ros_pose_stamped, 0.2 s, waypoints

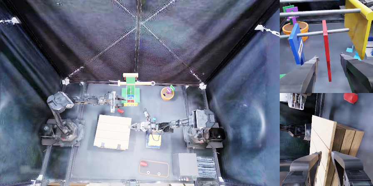R 32 29 101, 8 94 -34, 14 -35 -93, 19. L 200 65 148, 3 -100 -9, -100 -3 1, 27. Camera -228 18 1229, 42 -4 -91, 1 -100 5
right_pose: {position: {x: 0.0321, y: 0.0288, z: 0.1005}, orientation: {x: -0.818, y: -0.035, z: -0.076, w: 0.570}}
right_gripper: {position: 0.0186}
left_pose: {position: {x: 0.1999, y: 0.0646, z: 0.1480}, orientation: {x: 0.533, y: -0.513, z: 0.480, w: 0.472}}
left_gripper: {position: 0.0272}

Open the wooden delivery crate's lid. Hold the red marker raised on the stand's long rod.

right_pose: {position: {x: 0.0150, y: 0.0335, z: 0.1529}, orientation: {x: -0.778, y: -0.141, z: -0.158, w: 0.592}}
right_gripper: {position: 0.0180}
left_pose: {position: {x: 0.2022, y: 0.0486, z: 0.1498}, orientation: {x: 0.530, y: -0.514, z: 0.483, w: 0.471}}
left_gripper: {position: 0.0162}
